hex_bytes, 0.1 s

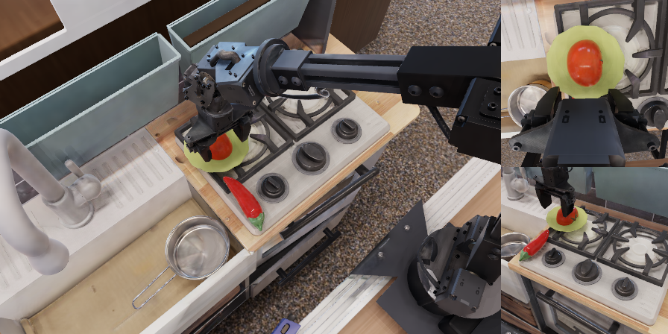R -37 474 277, -1 100 3, 83 -1 56, 51. Camera 550, 0 89 45, 100 -1 0

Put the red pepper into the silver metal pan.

7587E87F17F9863837594
